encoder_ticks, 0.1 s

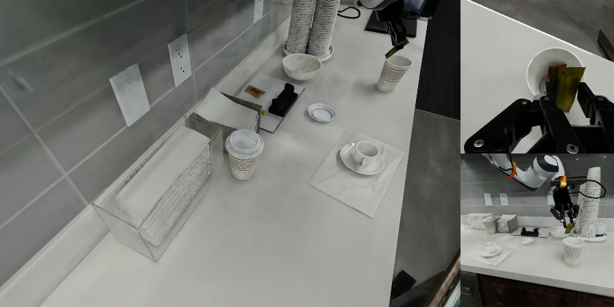R joints -12 36 -14 -77 -25 102 -62, 575 -389 178, -36 -44 -83, -73 68 -5, 30. Camera 271 601 576, 51 -43 -74, -64 -77 1
1907,2453,1888,1173,1768,3208,1343,30

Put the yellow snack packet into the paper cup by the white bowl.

1910,2477,1888,1210,1745,3180,1281,31
